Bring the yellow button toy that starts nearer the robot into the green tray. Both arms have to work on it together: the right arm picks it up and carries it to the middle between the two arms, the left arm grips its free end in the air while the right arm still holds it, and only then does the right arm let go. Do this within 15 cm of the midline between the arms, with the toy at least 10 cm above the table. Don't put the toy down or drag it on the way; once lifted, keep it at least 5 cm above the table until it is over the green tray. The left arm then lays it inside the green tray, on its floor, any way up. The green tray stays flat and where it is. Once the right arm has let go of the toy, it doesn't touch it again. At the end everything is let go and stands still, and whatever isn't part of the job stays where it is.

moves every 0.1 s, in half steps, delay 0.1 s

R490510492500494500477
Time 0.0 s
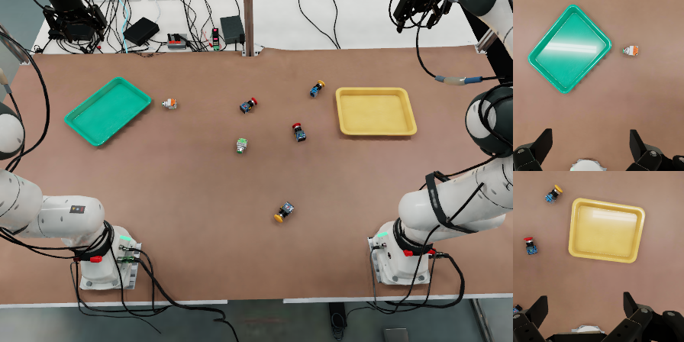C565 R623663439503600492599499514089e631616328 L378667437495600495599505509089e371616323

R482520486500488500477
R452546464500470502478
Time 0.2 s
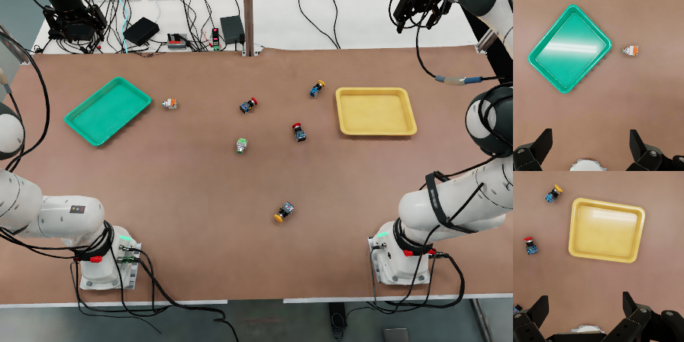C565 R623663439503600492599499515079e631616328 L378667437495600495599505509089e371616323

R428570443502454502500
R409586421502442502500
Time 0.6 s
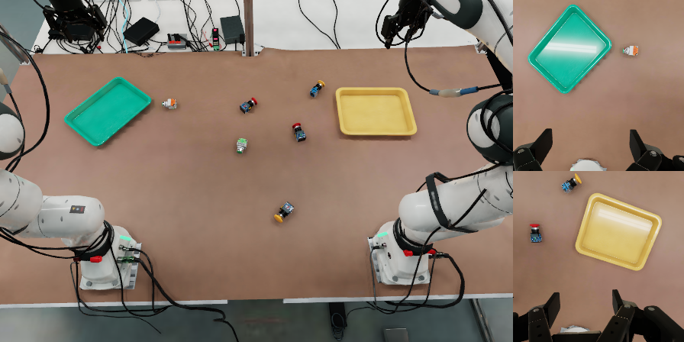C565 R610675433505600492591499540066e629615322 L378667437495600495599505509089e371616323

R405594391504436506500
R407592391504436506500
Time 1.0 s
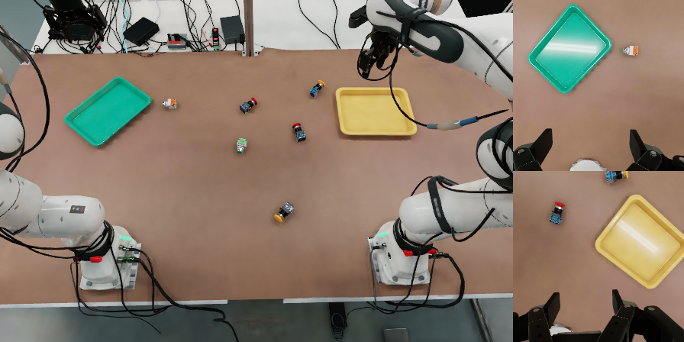C565 R594690419506600493573500568066e629614311 L378667437495600495599505509089e371616323

R409588395504436508500
R411586393504436508500
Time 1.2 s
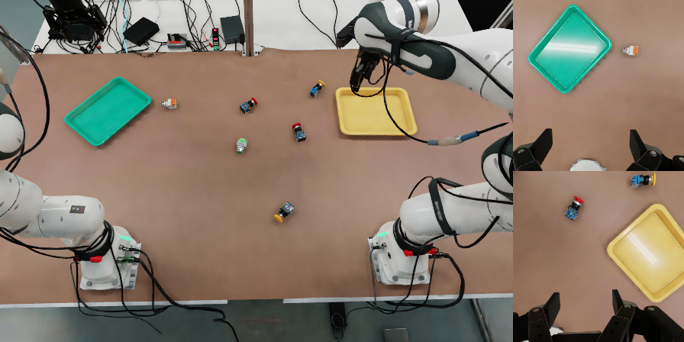C565 R588695414506600494564501577066e629614308 L378667437495600495599505509089e371616323

R413584393504436508500
R417582389504434508500
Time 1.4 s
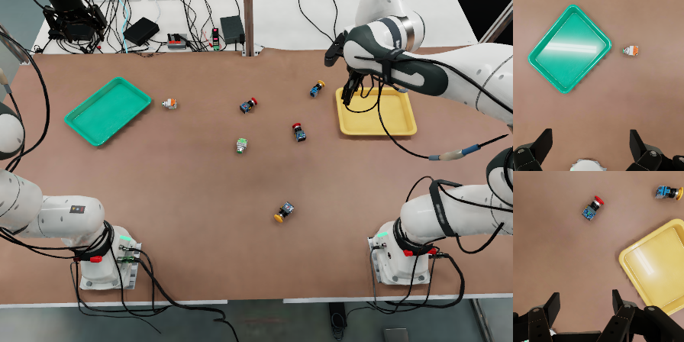C565 R581702407505600495550502587066e629614304 L378667437495600495599505509089e371616323

R419580389502434508500
R421578387502436508500
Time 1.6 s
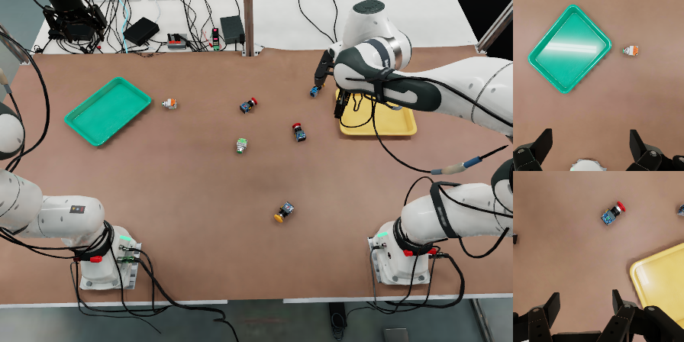C565 R572711397505600496530502595066e630614301 L378667437495600495599505509089e371616323

R423578387504436508500
R427578387504436508500
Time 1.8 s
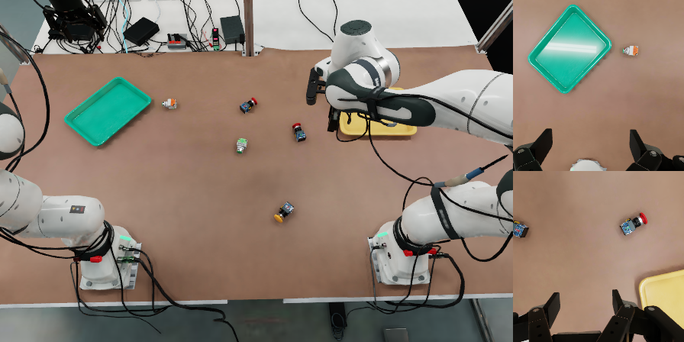C565 R566716391505600496518503598066e630614300 L378667437495600495599505509089e371616323

R429580385504436506500
R435582385502436506500
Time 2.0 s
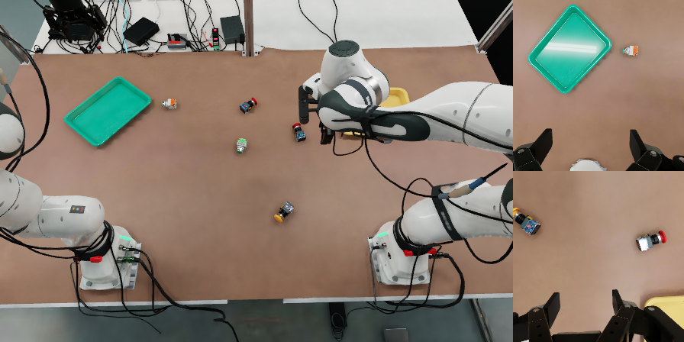C565 R558724381504600498497502600066e631614298 L378667437495600495599505509089e371616323

R435582387502436508500
R437588389500436508500
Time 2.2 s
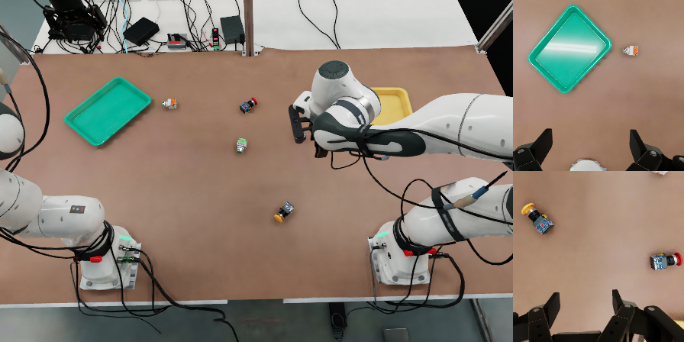C565 R553730372504600499480501598066e631614298 L378667437495600495599505509089e371616323

R437594391500436506500
R439604393498438506500
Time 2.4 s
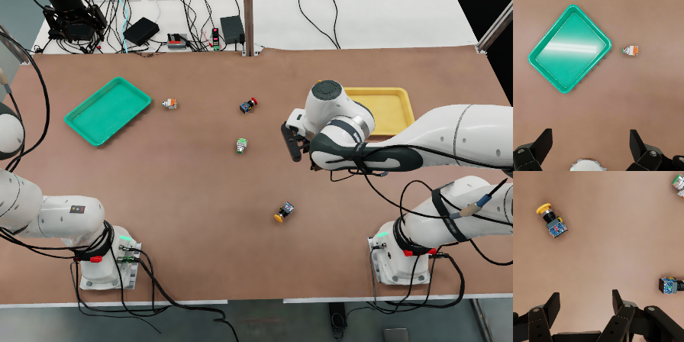C565 R549737364503600501464500593066e630614298 L378667437495600495599505509089e371616323

R437612393496442506500
R443616403496456504500
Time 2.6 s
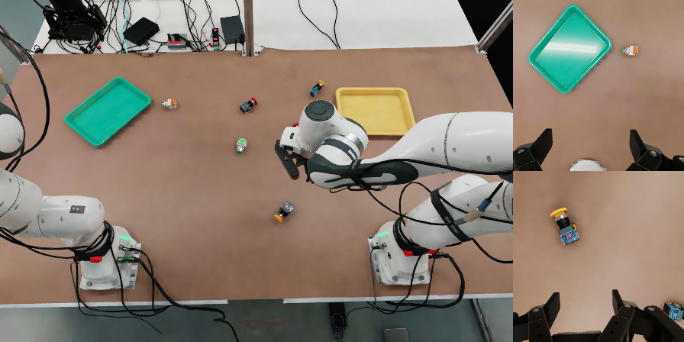C565 R544745356502600502449499586066e628614301 L378667437495600495599505509089e371616323

R449618412496468504500
R463604438496480502500
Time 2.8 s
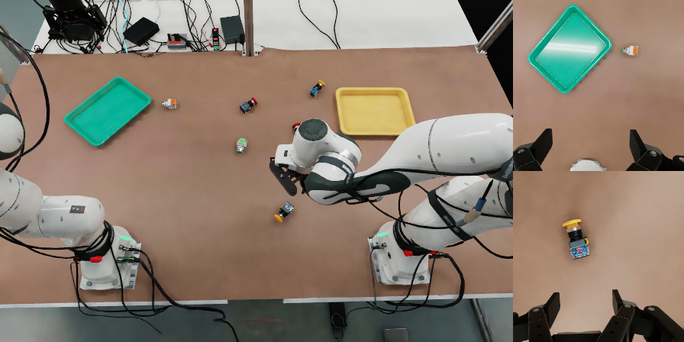C565 R541751350500600501443499582066e625614304 L378667437495600495599505509089e371616323

R474590458498490500500
R484564480
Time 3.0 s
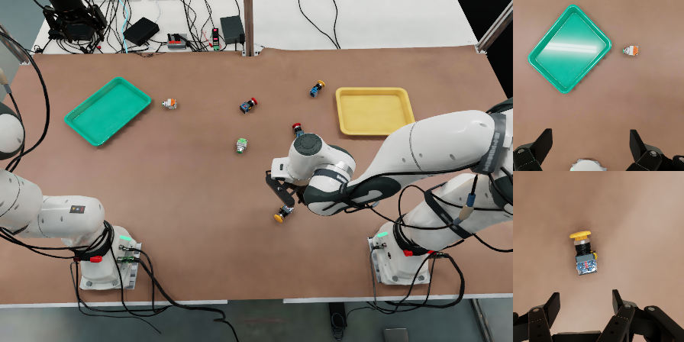C565 R538759345500600501438499578066e620615309 L378667437495600495599505509089e371616323

R490542492
R492520498
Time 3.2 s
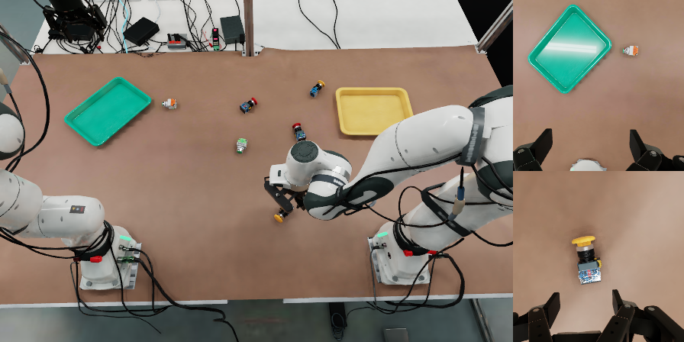C565 R537764343500600500437500578066e616616314 L378667437495600495599505509089e371616323

R492504504
R492496508
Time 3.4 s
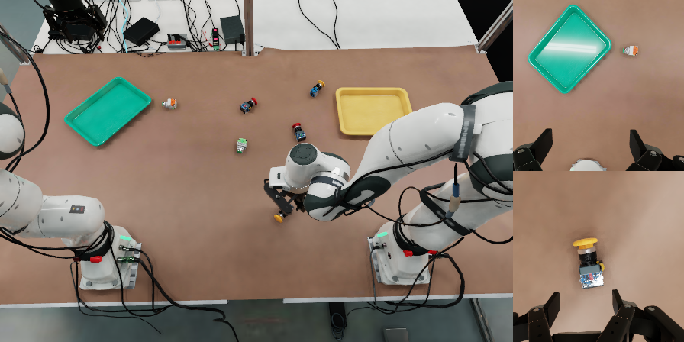C565 R537766342500600499437501578066e614616316 L378667437495600495599505509089e371616323

R492496508
R494496508
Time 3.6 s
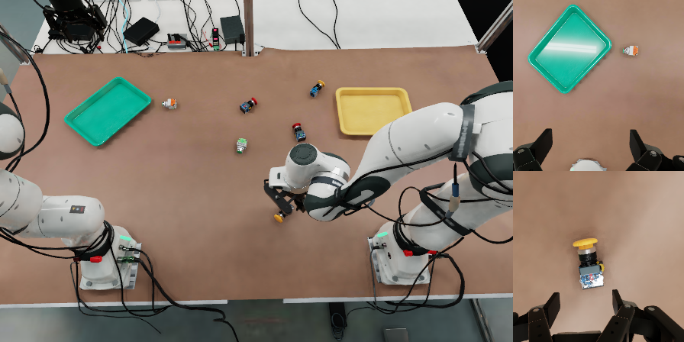C565 R537766342500600499437501578066e614616316 L378667437495600495599505509089e371616323

R494496508
R494496506
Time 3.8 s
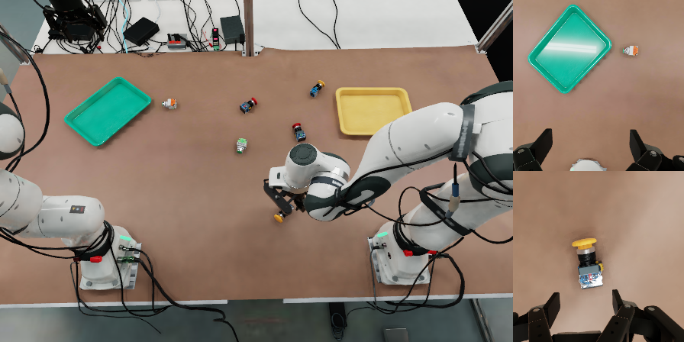C565 R537766343500600500437501578066e614616316 L378667437495600495599505509089e371616323

R496498504
hold
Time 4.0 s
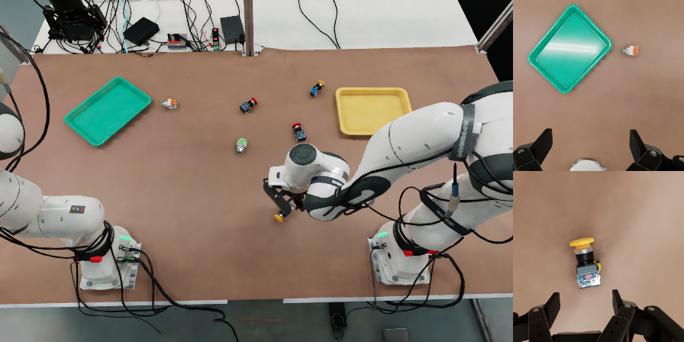C565 R537766343500600500438500578066e614616316 L378667437495600495599505509089e371616323

hold
hold
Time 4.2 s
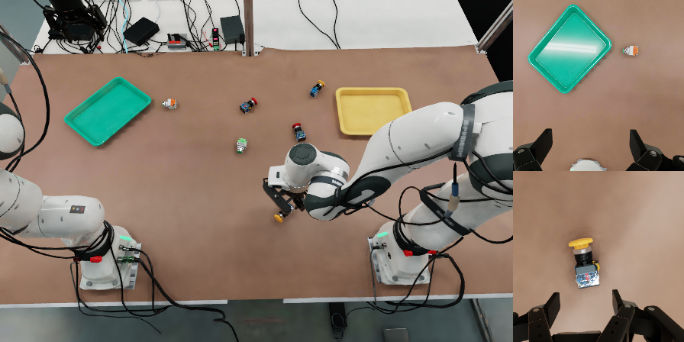C565 R536766343500600500438500578066e614616316 L378667437495600495599505509089e371616323

hold
R500528498500484500500
R498550496500472500500
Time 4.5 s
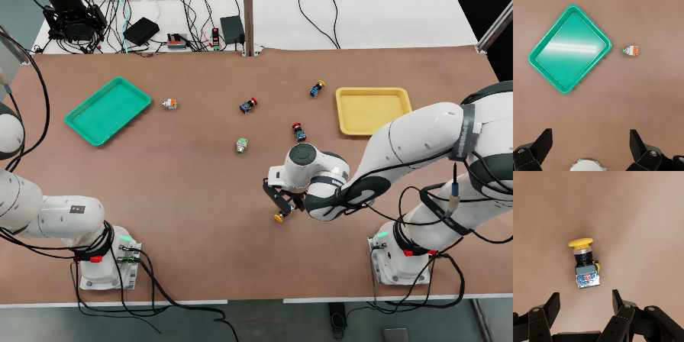C565 R536766344500600501436499577066e613616317 L378667437495600495599505509089e371616323

R498556494498474500500
R500564490494484500500
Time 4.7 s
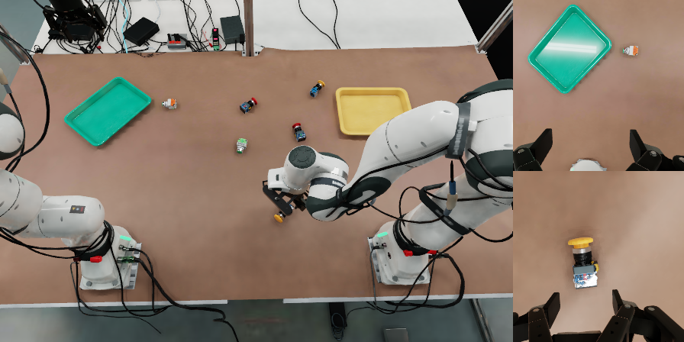C565 R536768344500600503431498573066e612617318 L378667437495600495599505509089e371616323

R502560494494492500500
R500554500
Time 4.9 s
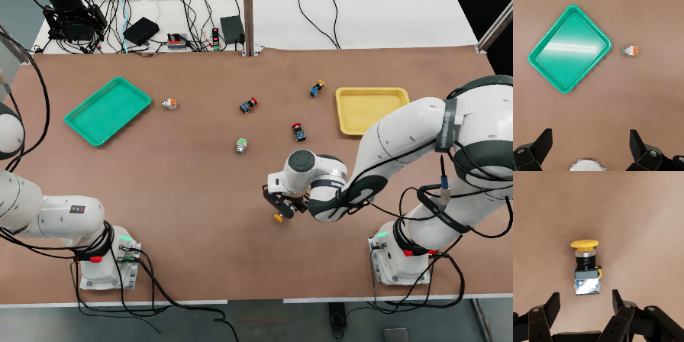C565 R536772343500600502428499570066e609618323 L378667437495600495599505509089e371616323

R498544502
R498536500
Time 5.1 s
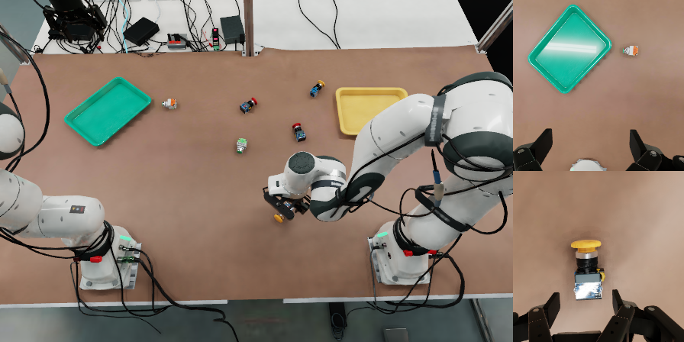C565 R536777343500600501428499569066e607620327 L378667437495600495599505509089e371616323

R496530498
R496524496
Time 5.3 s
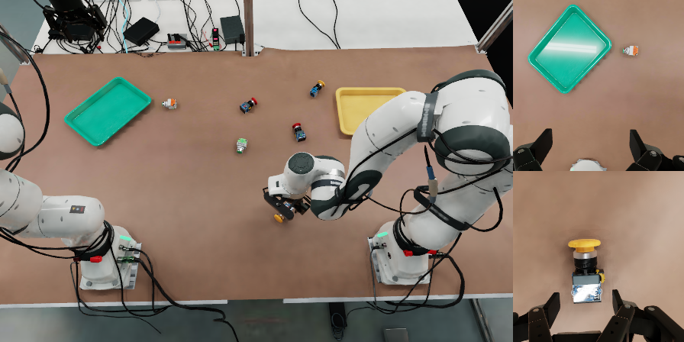C565 R536779343499600500428499569066e605621330 L378667437495600495599505509089e371616323

R498522496
R498522498
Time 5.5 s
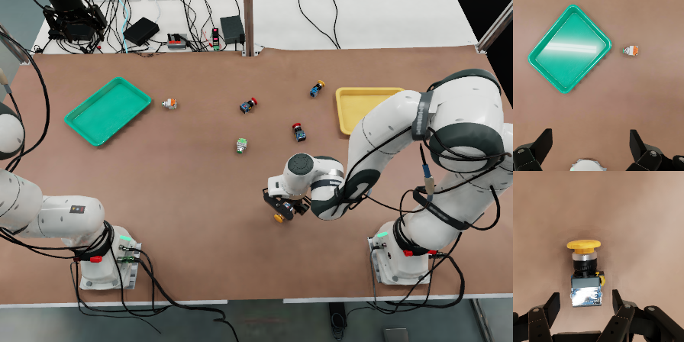C565 R536780343499600500428500569066e604622331 L378667437495600495599505509089e371616323

R500522498
R500518500
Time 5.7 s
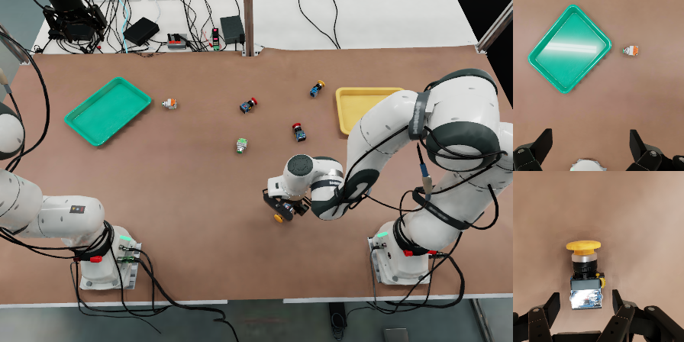C565 R536782343499600500428499569066e603623332 L378667437495600495599505509089e371616323

R500514498
R500508500
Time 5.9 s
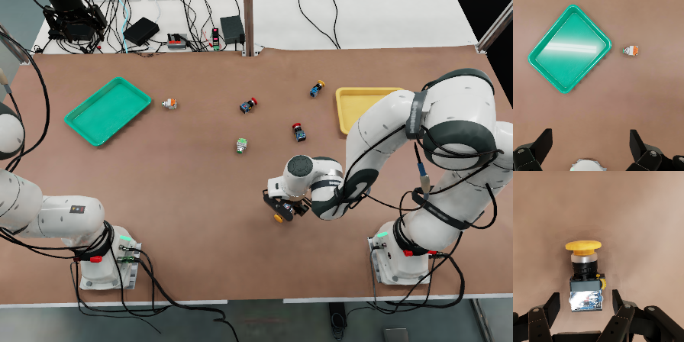C565 R536783343499600500428500569066e602623333 L378667437495600495599505509089e371616323

R500506500
R500504500
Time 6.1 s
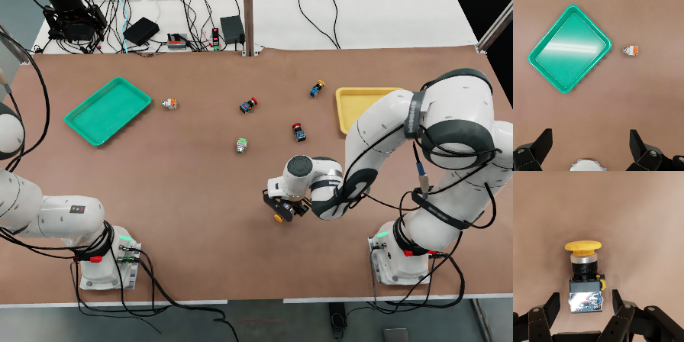C565 R536783343499600500428500569066e602623333 L378667437495600495599505509089e371616323

R500504500
R500504498
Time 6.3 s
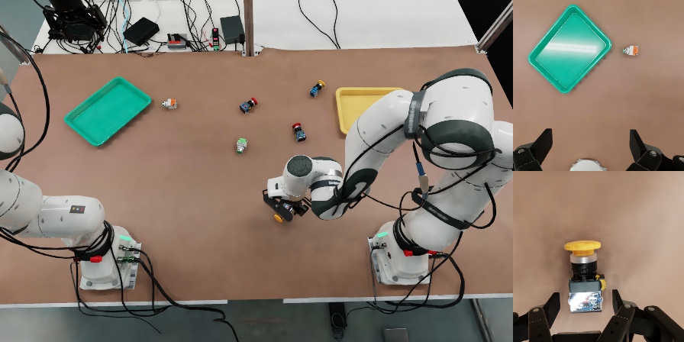C565 R536783343500600500428500569066e602623333 L378667437495600495599505509089e371616323

hold
hold
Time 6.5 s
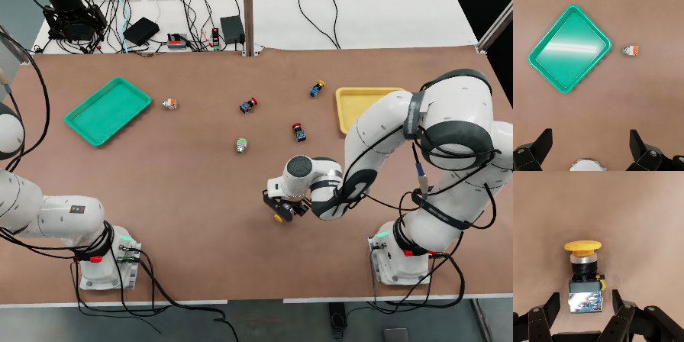C565 R536783343500600500428500569066e601623332 L378667437495600495599505509089e371616323

hold
hold
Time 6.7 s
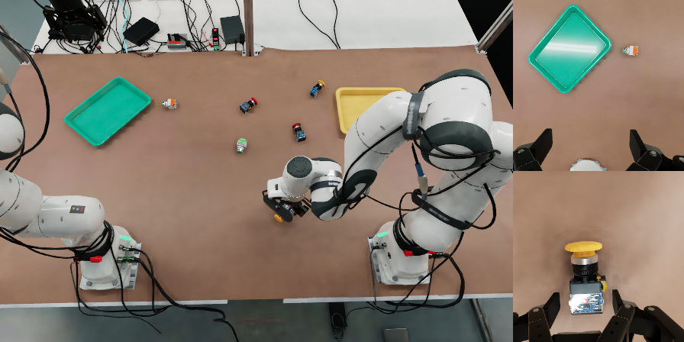C565 R536783342500600500427500569066e601623332 L378667437495600495599505509089e371616323

hold
R500500500500500500460
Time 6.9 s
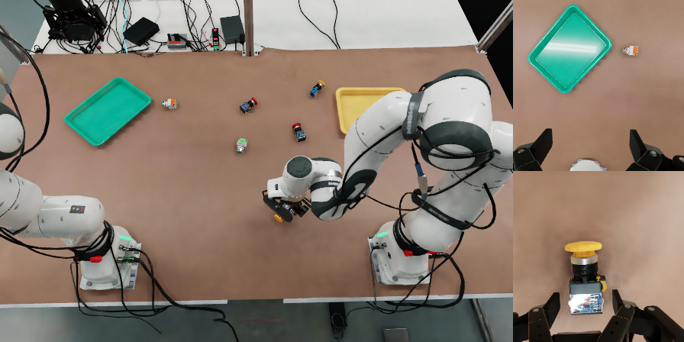C565 R536783342500600500428500569066e601623333 L378667437495600495599505509089e371616323

R500500500500500500460
R500500500500500500460
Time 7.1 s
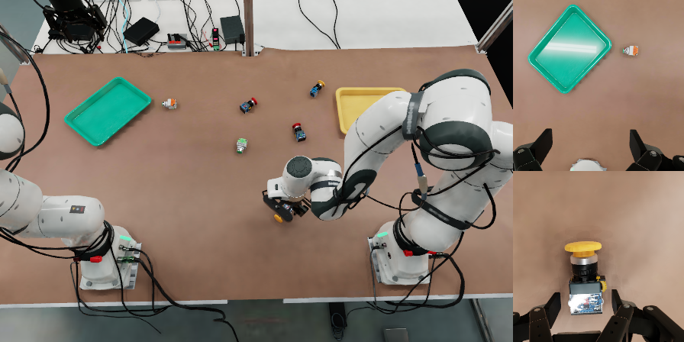C565 R536783343500600500428500569056e601623333 L378667437495600495599505509089e371616323

R500500500500500500460
R500500500500500500462
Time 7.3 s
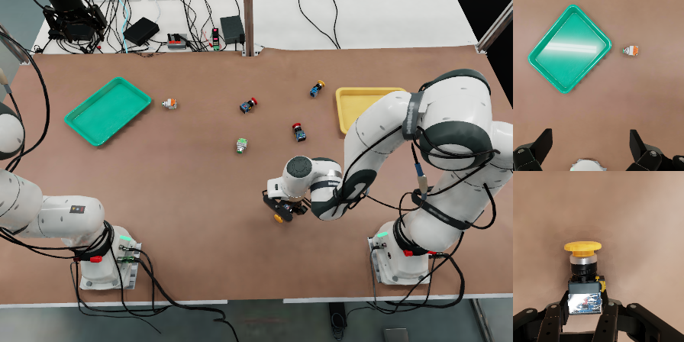C565 R536783343500600500428500569039e601623333 L378667437495600495599505509089e371616323

R500500500500500500462
R500500500500500500462
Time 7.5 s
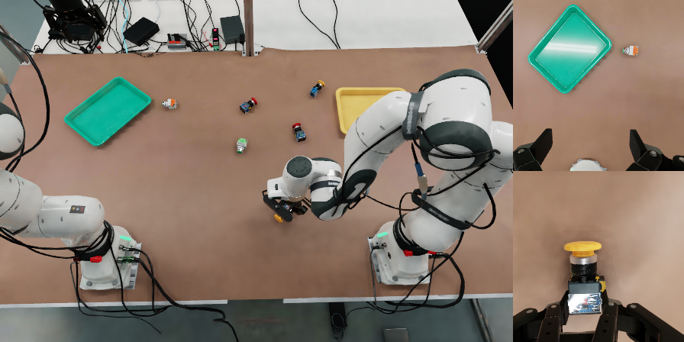C565 R536783343500600500428500569039e601623333 L378667437495600495599505509089e371616323

hold
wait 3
R500482500 L512506498500500496480
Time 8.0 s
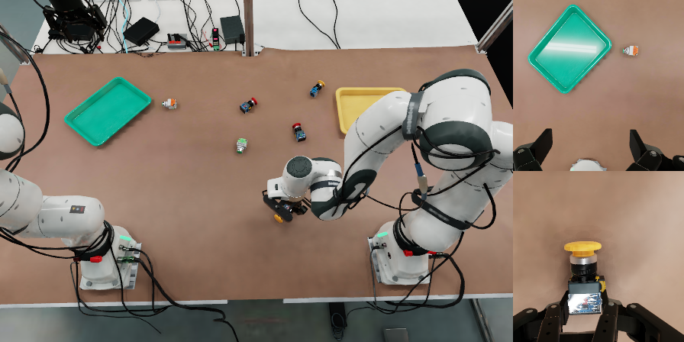C565 R536783343500600500428500569039e601623333 L378667437495600495599505509089e371616323

R500466500 L522510498500500494480
R500416504498508500490 L556526494502500484480
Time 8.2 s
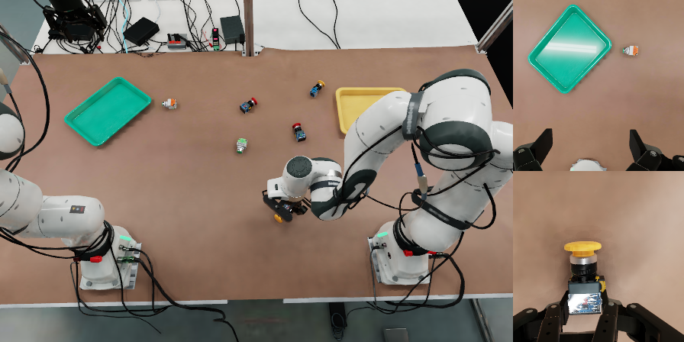C565 R536783342500600500428500569039e601623332 L378667437496600495599505509081e371616323

R502368508496516500490 L586542491502500476500
R502348528492532502490 L608552487504500470500
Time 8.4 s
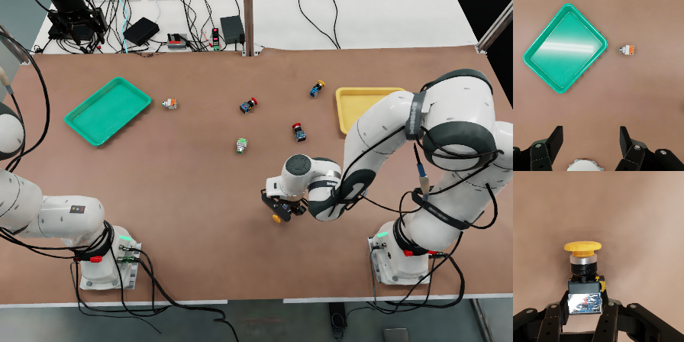C565 R534780341499600497431502572039e603622331 L382669437499600495600501508069e371616323

R504348542492548504490 L618556479504500468500
R502374554488558506490 L620556473504498466500
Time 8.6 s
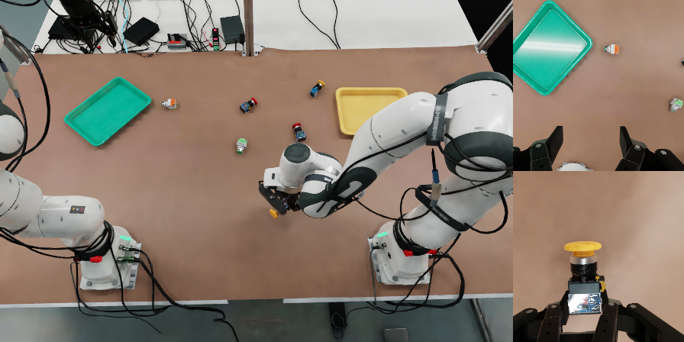C565 R532770343498600494438504579039e609618324 L390673438507600495600493507069e371615323

R493402558482564506490 L618552467504498466500
R483426562478566508490 L616550465506498466500
